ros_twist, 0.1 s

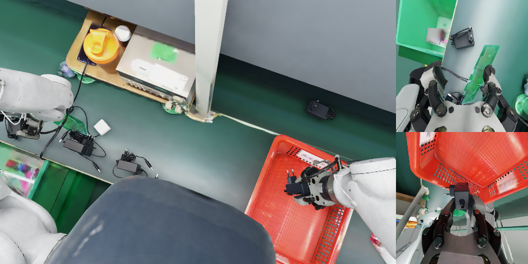R 283 -263 201, -9 23 -97, -86 -52 -4, 30. L 203 543 85, -28 57 -77, 95 29 -13, 86. Camera 192 -13 1002, 17 6 -98, 34 -94 0

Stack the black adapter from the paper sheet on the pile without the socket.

right_twist: {linear: {x: -0.066, y: 0.286, z: 0.004}, angular: {x: 0.64, y: 0.24, z: 0.05}}
right_gripper: {position: 0.000}
left_twist: {linear: {x: -0.016, y: 0.073, z: -0.024}, angular: {x: 0.61, y: -0.25, z: 0.50}}
left_gripper: {position: 0.086}
